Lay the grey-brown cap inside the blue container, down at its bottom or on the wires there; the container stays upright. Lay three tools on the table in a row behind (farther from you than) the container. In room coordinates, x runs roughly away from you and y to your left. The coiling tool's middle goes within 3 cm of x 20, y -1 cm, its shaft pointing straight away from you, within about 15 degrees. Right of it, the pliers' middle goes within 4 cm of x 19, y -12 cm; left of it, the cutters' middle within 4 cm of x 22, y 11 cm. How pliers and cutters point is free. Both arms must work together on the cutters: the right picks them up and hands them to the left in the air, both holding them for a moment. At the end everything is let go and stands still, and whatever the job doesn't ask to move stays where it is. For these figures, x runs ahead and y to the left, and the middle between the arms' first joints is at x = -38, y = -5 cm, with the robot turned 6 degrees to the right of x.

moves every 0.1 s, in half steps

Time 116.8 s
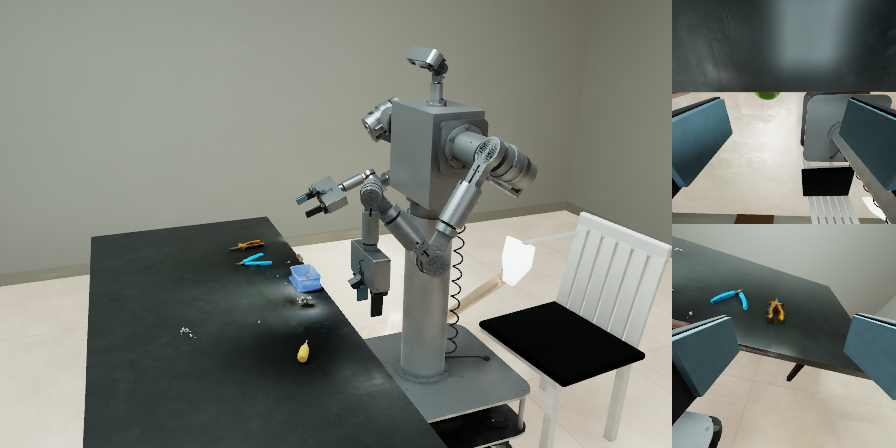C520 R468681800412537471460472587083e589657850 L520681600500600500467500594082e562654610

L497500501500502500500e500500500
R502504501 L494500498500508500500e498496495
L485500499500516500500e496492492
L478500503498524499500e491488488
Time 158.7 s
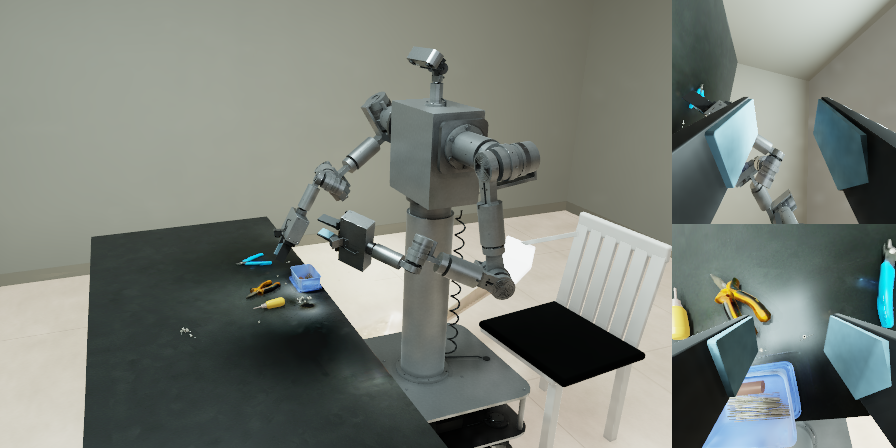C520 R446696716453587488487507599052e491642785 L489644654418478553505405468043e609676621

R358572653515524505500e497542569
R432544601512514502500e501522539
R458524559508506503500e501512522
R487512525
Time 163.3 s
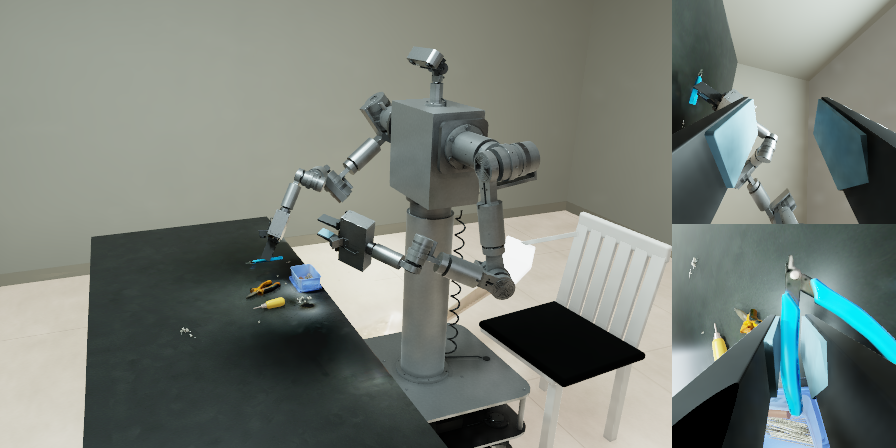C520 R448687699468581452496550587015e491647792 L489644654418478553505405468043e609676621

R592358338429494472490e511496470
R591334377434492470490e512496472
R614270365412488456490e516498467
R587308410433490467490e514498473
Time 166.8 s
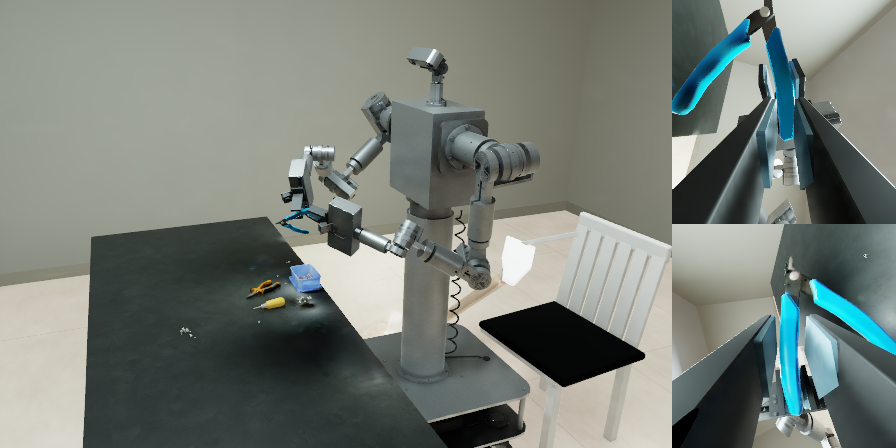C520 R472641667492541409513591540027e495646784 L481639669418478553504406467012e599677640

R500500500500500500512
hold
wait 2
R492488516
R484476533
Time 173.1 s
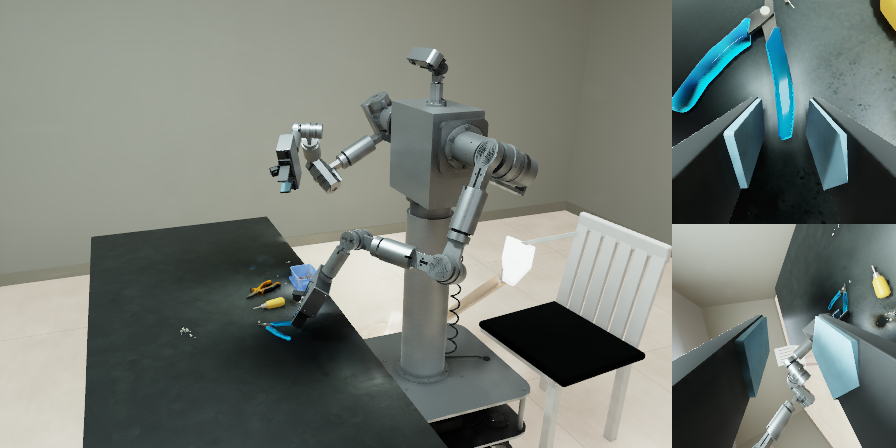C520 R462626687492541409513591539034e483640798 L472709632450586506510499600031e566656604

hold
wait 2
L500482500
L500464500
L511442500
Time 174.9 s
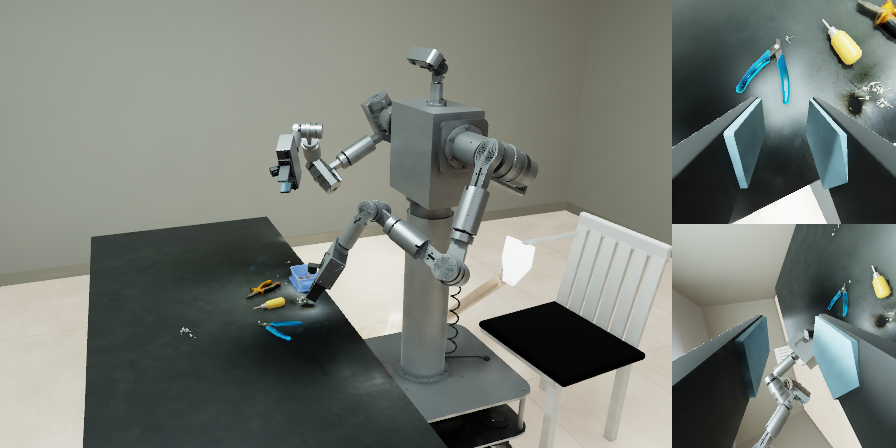C520 R462626687492541409513591539034e483640798 L483688631449586505510500600031e568654599

hold
hold
hold
hold
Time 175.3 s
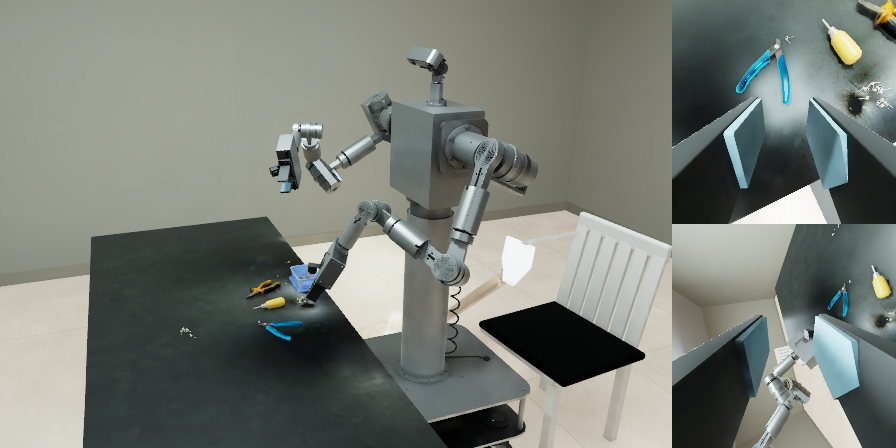C520 R462626687492541409513591539034e483640798 L483688631449586505510500600031e568654599

done
